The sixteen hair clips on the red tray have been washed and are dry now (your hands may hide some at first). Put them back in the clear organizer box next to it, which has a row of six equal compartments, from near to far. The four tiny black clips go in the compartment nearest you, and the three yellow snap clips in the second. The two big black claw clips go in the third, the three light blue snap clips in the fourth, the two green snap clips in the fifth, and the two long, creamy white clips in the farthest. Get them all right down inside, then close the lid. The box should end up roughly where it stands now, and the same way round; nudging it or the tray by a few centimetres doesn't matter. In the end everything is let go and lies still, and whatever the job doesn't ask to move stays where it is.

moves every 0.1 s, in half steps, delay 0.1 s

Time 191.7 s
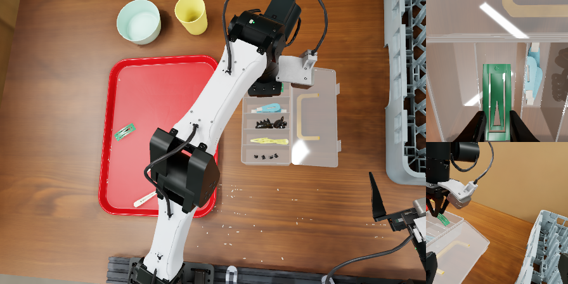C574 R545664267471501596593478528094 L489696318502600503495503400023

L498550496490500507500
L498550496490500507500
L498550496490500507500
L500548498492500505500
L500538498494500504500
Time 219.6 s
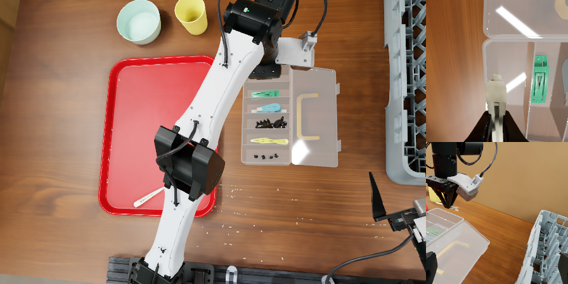C574 R544664267471501596593478528094 L490693329505599513494513401010

L506500494
L506500494
L506500494
L506500494
L504500496
L502500496
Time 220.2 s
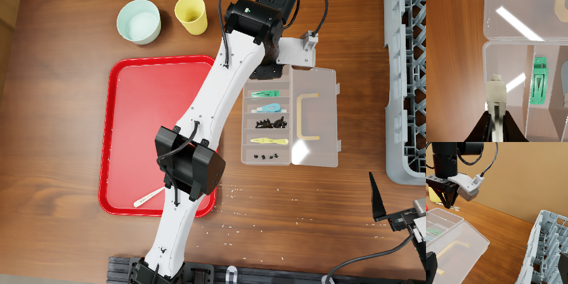C574 R544664267471501596593478528094 L491693328505599513495513401010

hold
hold
L500510496496500498500
L500520496494500500500
L498532494492500503500
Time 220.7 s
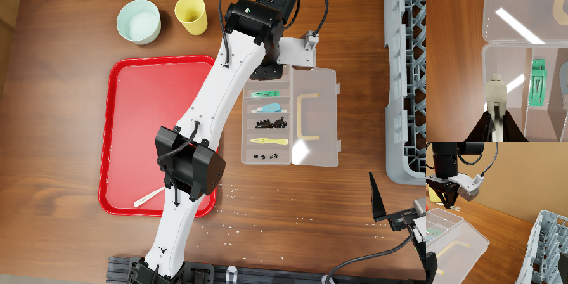C574 R544664267471501596593478528094 L491693328506599513495513401010

L498540494490500505500
L498546494490500505500
L498544498492500505500
L500536500494500502500
L498536500494500502500
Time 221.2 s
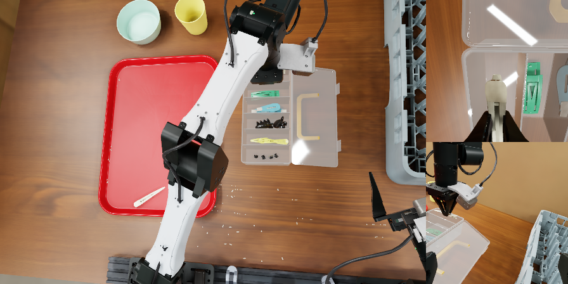C574 R544664267471501596593478528094 L491700326503600507495507400010

L498536500494500502500
L498532500
L500522502496500502514
L498516502498500502505
L500512506
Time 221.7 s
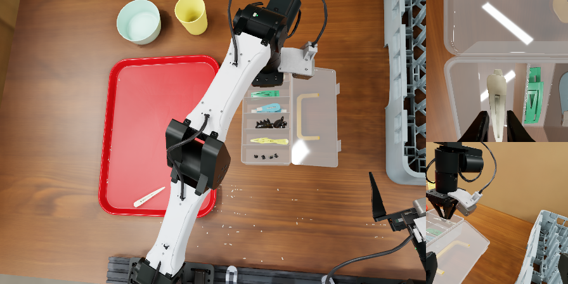C574 R544664267471501596593478528094 L490704326501600504495504400018

L500508504
L500506504
L500506504
L500506504
L500490504504500498500
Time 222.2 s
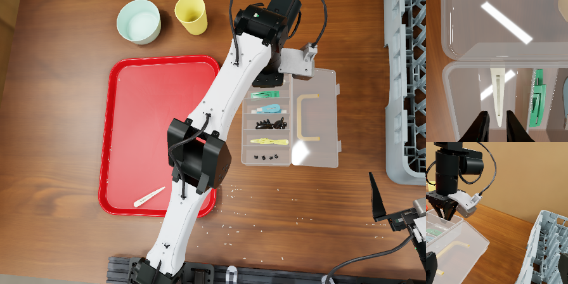C574 R544664267471501596593478528094 L490705326501600503495503400016

L500478504
L500462502508500495500
L503444508511500493500
L500430504511500493500
L500408506515500491500
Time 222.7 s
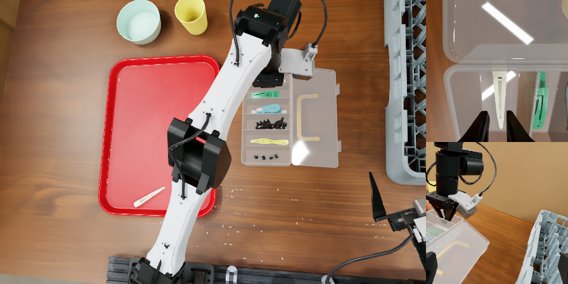C574 R544664267471501596593478528094 L491706326501600504495504400016

L496388502517498491500
L490376497515498493500
L468380478514492495500
L453390470514488495500
L436416453512484497500
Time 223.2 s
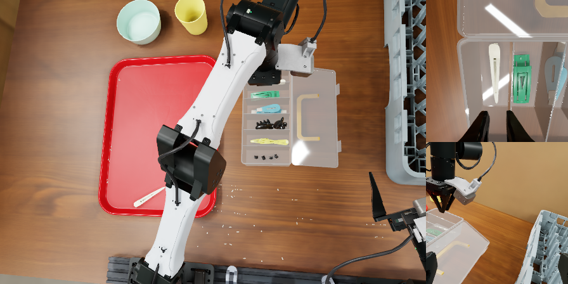C574 R544664267471501596593478528094 L489694323503600506496506400016

L426442450512482497500
L416466448508482499500
L413478445504482502500
L415482444506482504500
L420480446506482504500
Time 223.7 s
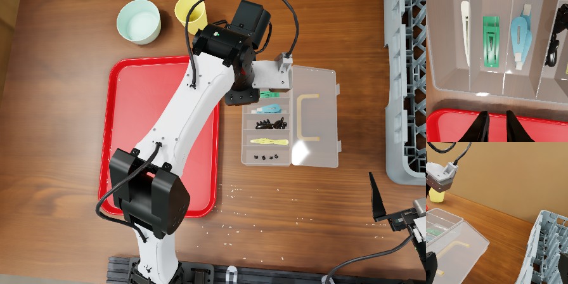C574 R544664267471501596593478528094 L477689312504600508505508400016

L418480446508482503506
L418482448510482503506
L417484444508482503500
L417486444508482503500
L417488444508482503500
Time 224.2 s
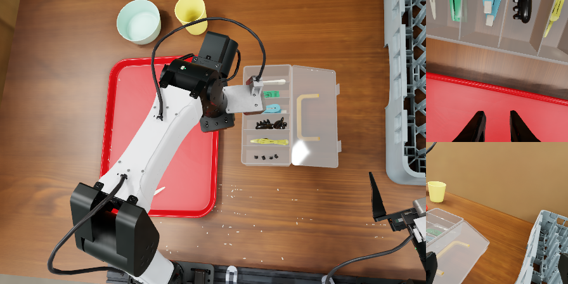C574 R544664267471501596593478528094 L463689300502600509515509402021

L417490444508484503500
L419492444508484503500
L419494444506484506500
L421496444506486506500
L421498444506486506505
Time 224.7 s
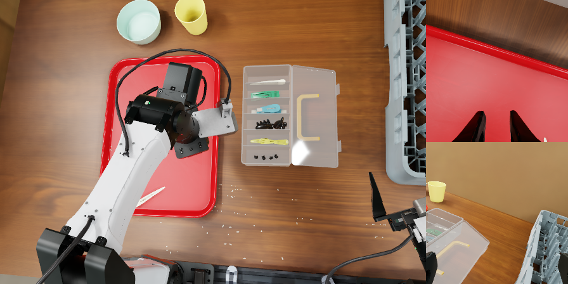C574 R544664267471501596593478528094 L449690288501599510526510404021

L421498442506488506505
L421500442506490506500
L423504442506490506500
L425508440506492506500
L427510440506492506500
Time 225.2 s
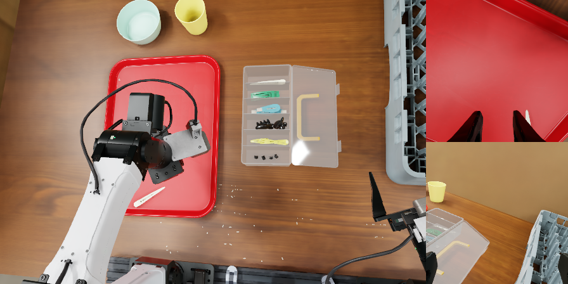C574 R544664267471501596593478528094 L435691276499599511538511408026

L429518441504494506500
L431526443504494506500
L439530445502496506500
L452532452502498506500
L461532461502500504500
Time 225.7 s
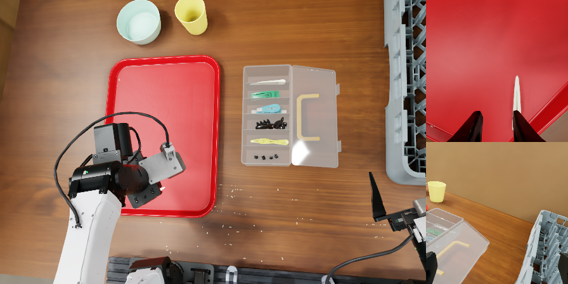C574 R544664267471501596593478528094 L421696265496599512547512413026

L469530466502500504500
L476526470
L484516479
L486514481502502502500
L489514483
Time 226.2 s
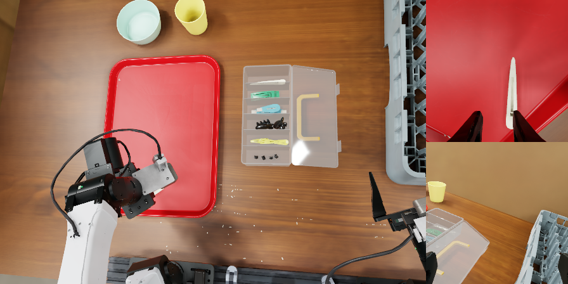C574 R544664267471501596593478528094 L416701261495599512549513414026

L491516483
L491514483
L491514483
L491514483
L495512486
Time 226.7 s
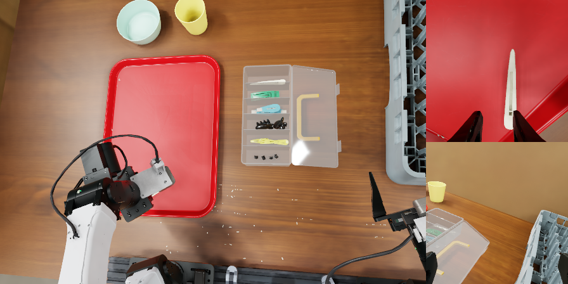C574 R544664267471501596593478528094 L413704259494599512550513414026

L497508488
L499504490
L499504490
L499502492
L499502492
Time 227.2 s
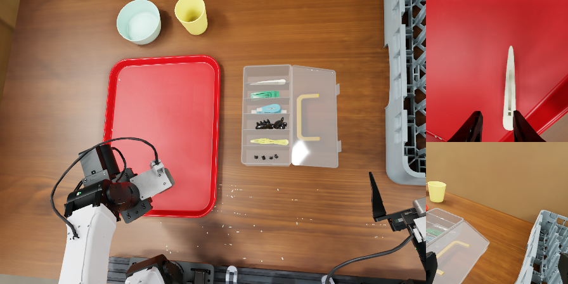C574 R544664267471501596593478528094 L413705259494599512549513414026

L500502494
hold
hold
hold
hold
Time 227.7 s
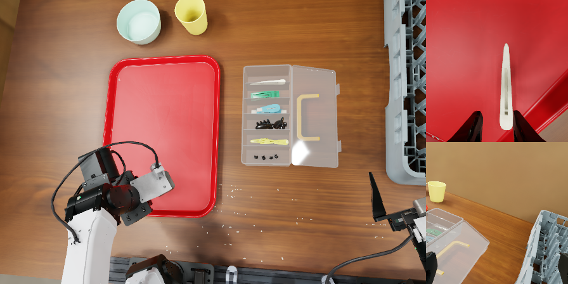C574 R544664267471501596593478528094 L413706258494599513548514413026

hold
L500512496494498498500
L498522494490496497500
L497536490483496493500
L499542488479496492500
L501538490479498492500
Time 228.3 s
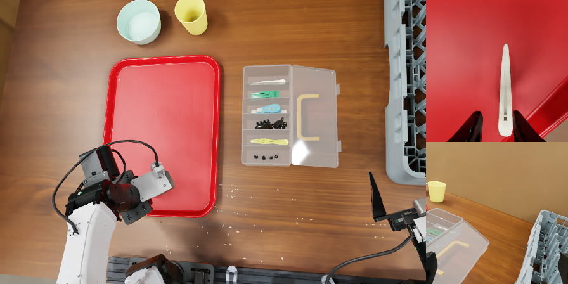C574 R544664267471501596593478528094 L413709257496600508549509413026

L502532496481500493500
L498518502490500497500
L497506508
L497500510498500500495
L497500510498500500495
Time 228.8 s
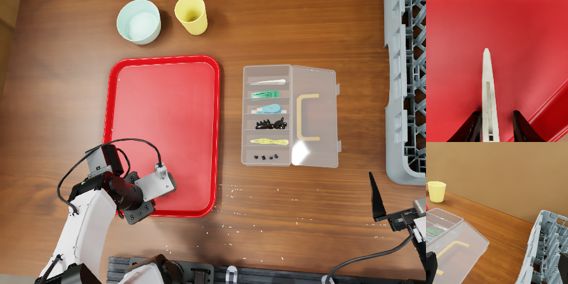C574 R544664267471501596593478528094 L413714255500600499550499413024

L495500510498500500494
L495500512500500500494
L495500512500500500494
L495500510500500502494
L497500508500500502494
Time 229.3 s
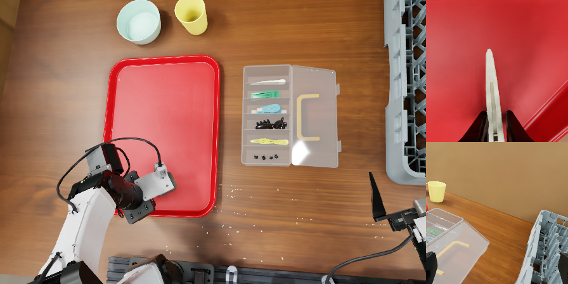C574 R544664267471501596593478528094 L413714255500600498550499413014

L496500506500500500495
L496500506500500500495
L496500506500500500495
L498500504500500500495
L498488502506500504507
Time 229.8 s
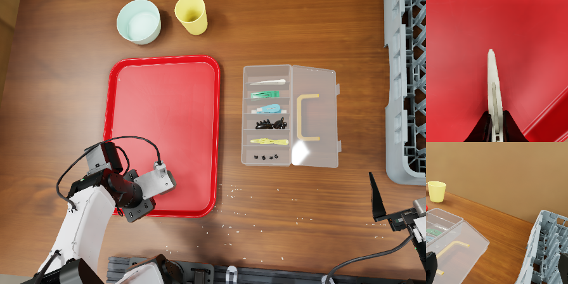C574 R544664267471501596593478528094 L413714256500600499550499413011

L498474500513500507500
L498450502525500512500
L500434498533500515500
L514430503523502510500
L527434512508504503500
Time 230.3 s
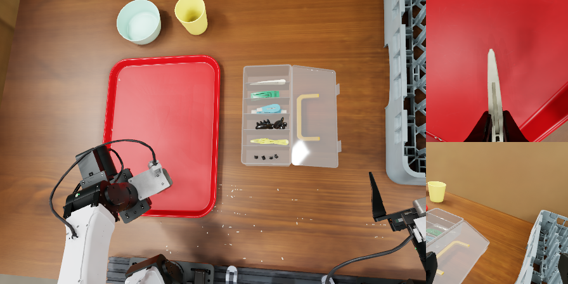C574 R544664267471501596593478528094 L412705259494599515549516414011

L537426539500508500500
L539408567504510502500
L544426573504510502500
L545448569502508502500
L547464563500506502500
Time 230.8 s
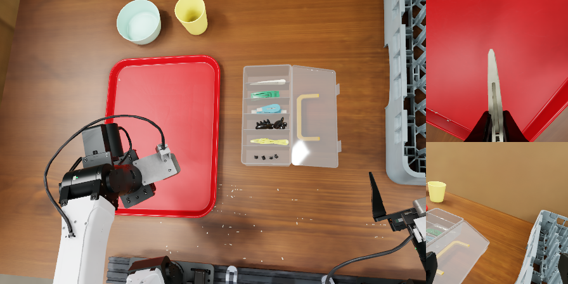C574 R544664267471501596593478528094 L421691269497599516539516409011

L532474544
L532480544500500504500
L536486551498504504500
L547488565500506502500
L534490546
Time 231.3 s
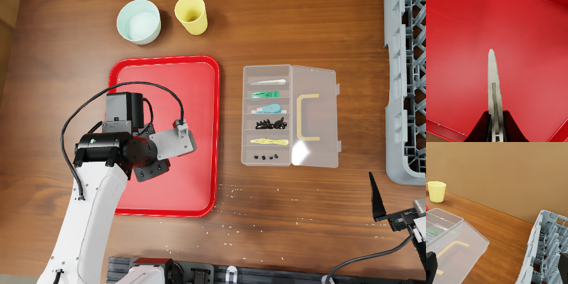C574 R544664267471501596593478528094 L430688281499599515532515406011

L534488546500504502500
L540488555500506502500
L549490566500508502500
L536492547
L536490545500506502500
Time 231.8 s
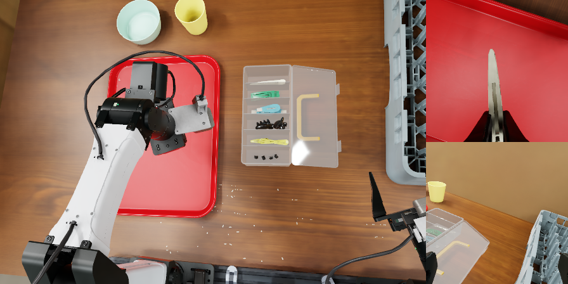C574 R544664267471501596593478528094 L440688294501599514525514404011

L542488553500508502500
L553490564500510502500
L540494545500508502500
L540494545500508502500
L542490553500508502500
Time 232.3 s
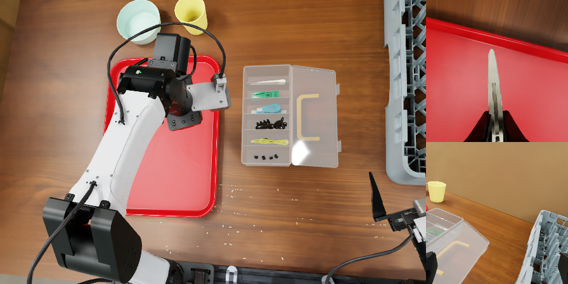C574 R544664267471501596593478528094 L448688304501599514518513403011

L553490566500512500500
L542494545500510500500
L545496543500510500500
L554494544498512500500
L567496557500516500500
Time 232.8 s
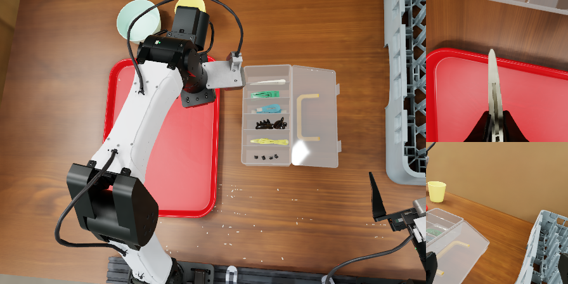C574 R544664267471501596593478528094 L456688316502599513513513402011

L553498538498514500500
L558502530498514498500
L568500529498514498500
L583504534500516498500
L566506519500512498500
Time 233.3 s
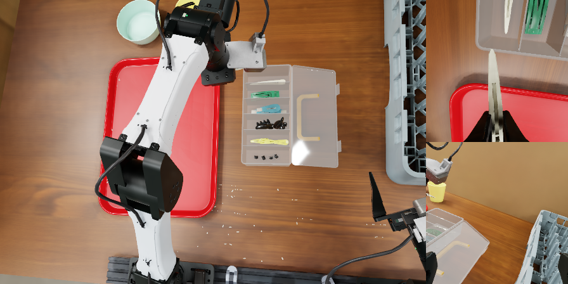C574 R544664267471501596593478528094 L468689326503599512505512401011

L559508505498510498500
L554504498498510498500
L554504500500508498500
L554508494498508498500
L538506493496506500500
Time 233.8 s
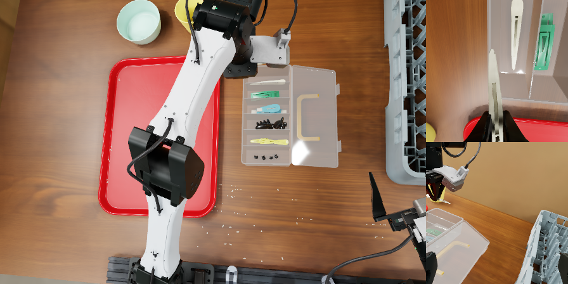C574 R544664267471501596593478528094 L480691329504599512497512401011

L532504494
L528502494
L528502494
L527502492
L525502492
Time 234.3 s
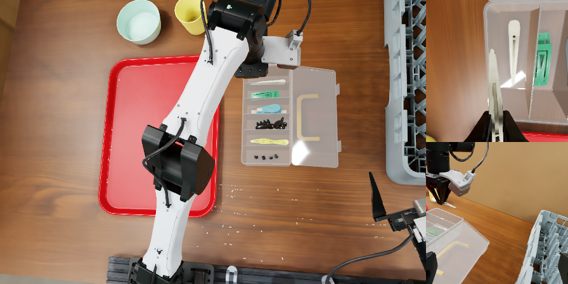C574 R544664267471501596593478528094 L484692329504599511494512401011

L525504490
L523504490
L519502490
L513500491
L510498493
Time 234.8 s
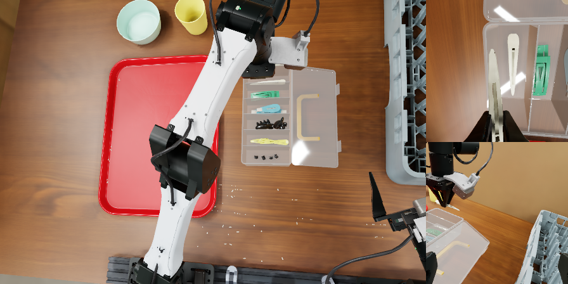C574 R544664267471501596593478528094 L487693329505599511494512401011

L508498493
L508498493
L507500491
L508500493
L504500496
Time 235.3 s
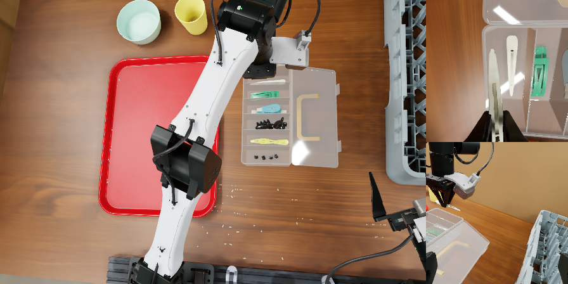C574 R544664267471501596593478528094 L488693328504599511495511401011

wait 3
L498510498498500500500
L496520496496500502500
L493530492492500503500
L491540489488500505500
L491550489487500507500
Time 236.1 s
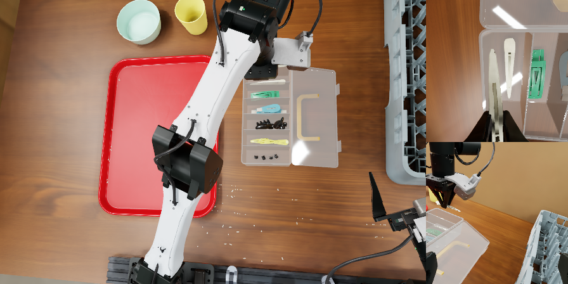C574 R544664267471501596593478528094 L488695328504599510495510401011

L491550491486500505500
R509504509496508502500 L494542494490500505500
R517506517490518505500 L496528498494500502500
R528510524485526507500 L496520500
R536504527487532509500 L496520502496500500500
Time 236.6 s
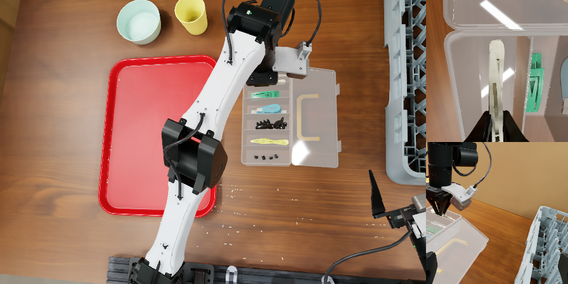C574 R545666268474505596594480526094 L487703326500600502495502400011

R524492524487528509500 L496516498496500500514
R505492518483518511500 L496514500496500500505
R493492515483512513500 L496494500500500498500
R491496515481510514500 L498482502504500498500
R479502520471508516500 L500466504506500496500
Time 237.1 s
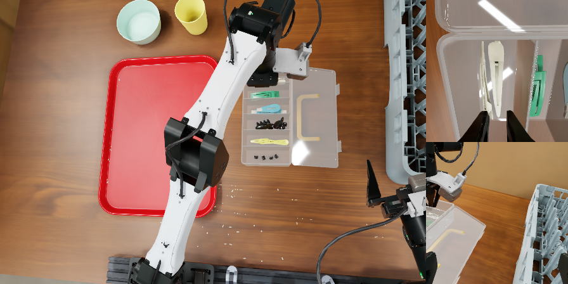C574 R544670272482520596597488521094 L487705326500600501495501400016

R470506522463506519500 L498450502508500495500
R464504525460506521500 L501432508513500493500
R466504527460508521500 L501414508517500491500
R468500529462508521500 L482412499514500479500
R468498529462508523500 L461422485510502469500
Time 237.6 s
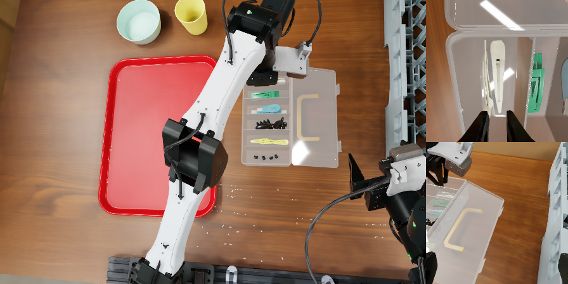C574 R538675275480545587598503522094 L487702326501600504495504400016

R468498531462506523500 L447438470501504460516
R464496531462504525500 L435450467496506454516
R462498529462502527500 L443462460496508450523
R462496531464500529500 L454468455496512446516
R464500531464498529500 L464474449498512444523
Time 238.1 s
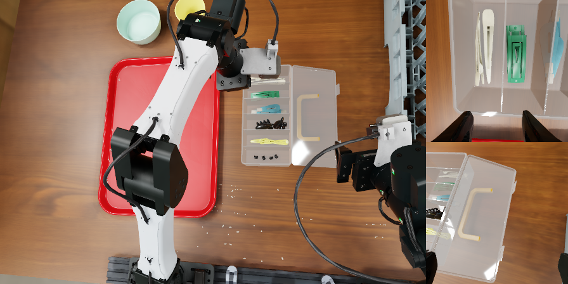C574 R532679280476569569597519515094 L476696322524597503499503400043

R466502533462498529500 L470478448499512442516
R466502533462496529500 L476486446501512442523
R464502533462494531500 L484490445503512442516
R464504533464492533500 L488496445503510442520
R466506531464490533500 L492498444503510440514
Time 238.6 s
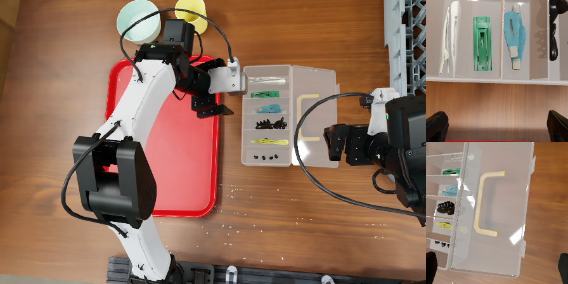C574 R528683286465581546593536507094 L468701312554584497499498400081

R468508529466488533500 L494498446505508439509
R468510531467486535500 L498500450507506439500
R472512528469482535500 L519502460508506447500
R474516526471480534500 L536506469508506453500
R480520532477480534500 L544510474503504466500
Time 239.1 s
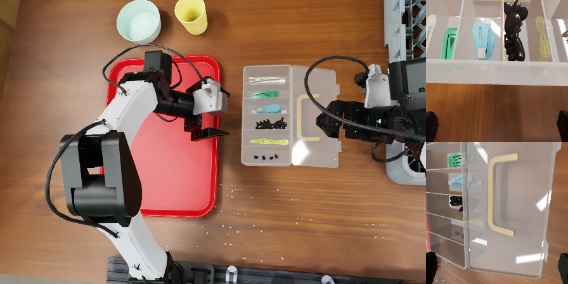C574 R524688291448583520584553498094 L466705304577564496497498400093

R485524537480480532500 L540510475498504478500
R488512529490484525500 L528502478497502486500
R492514525497488518500 L519498480497502490500
R495512518501490514500 L509500481495500492500
R499520518501492512500 L507500483497500492500
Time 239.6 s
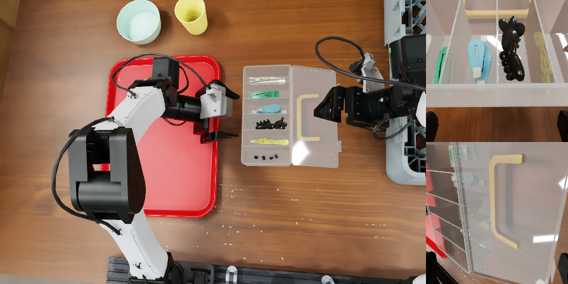C574 R523694297436577505577564496094 L471707303582557496495501400093

R501524514499494510500 L505500484497500492500
R499516512499496508500 L505500484497500492500
R499512512500496506500 L503498488
R499510512502496506500 L502496494
R501514510 L502496498
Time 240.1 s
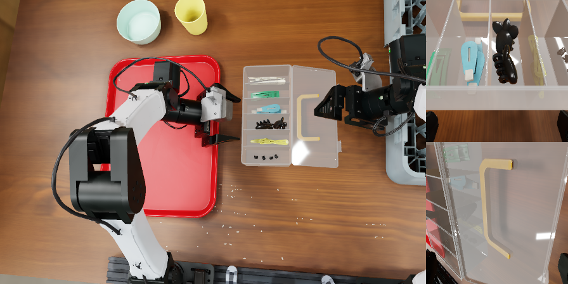C574 R523698298434575502575566495094 L472708301584554495495499400093

R501516510 L500496502
R501514510502498504500 L498496502
R500512506 L498496502
R500508506 L498496502
R500506506 L500496502
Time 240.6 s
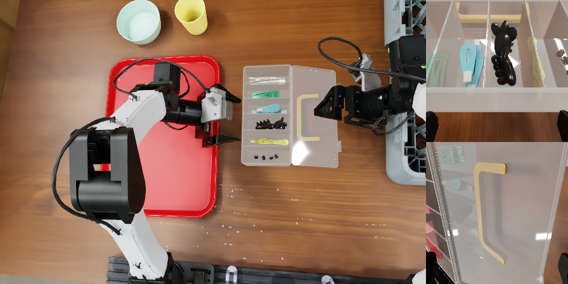C574 R523700298434575501575566496094 L472708301585553495495499400093

R500506506 L500496502
R500504506 L500496502
R500504506 L498496502
R498502506 L498496502
R498498506
R498496504 L500496502
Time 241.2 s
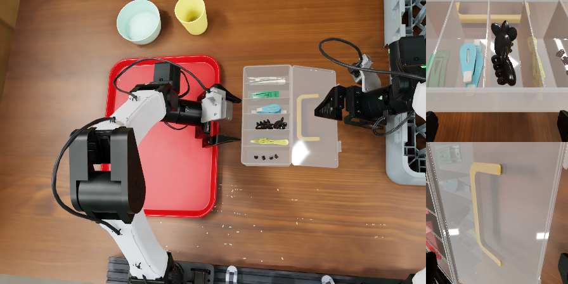C574 R523701299433574501574567496094 L472708301585553495495499400093

R498498504
R500500502
hold
hold
hold
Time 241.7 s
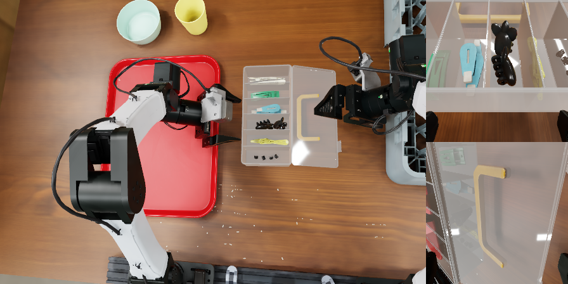C574 R523701299432574501574568497094 L472707301585553496495499400093

hold
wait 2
R498508500 L504500500
R496516500 L506500500
R498516496 L506500500
R495520490 L506502498
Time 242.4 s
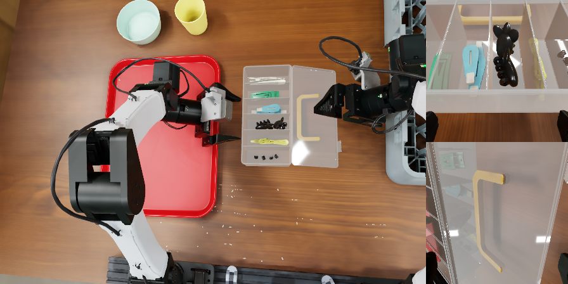C574 R523702300432574503574568498094 L472707302585553496495501400093

R495522488 L508504495
R495526484494502500500 L508504495
R494524480492502499500 L508504493
R494526476490502499500 L508504493
R494530478490502499500 L508504493
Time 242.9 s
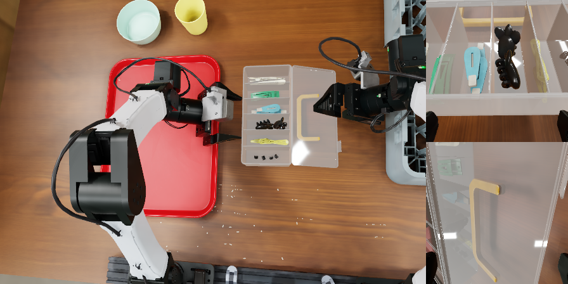C574 R523704302432573505574568500094 L473707302585553497495502400093

R496528476488502499500 L506504494
R496524476488502499500 L503504492
R496518476488502499500 L503504492
R496516476490502499500 L504504494
R496516476490502499500 L504504496
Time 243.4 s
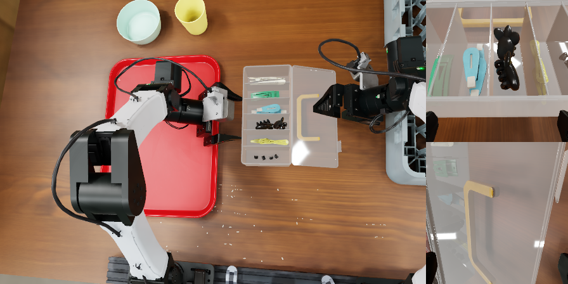C574 R523705302432573505574568500094 L473707302585553496495501400093

R496516476490502499500 L502502498
R497510484492502499500 L500504498
R497508488494500498500
R497508488
R497508488
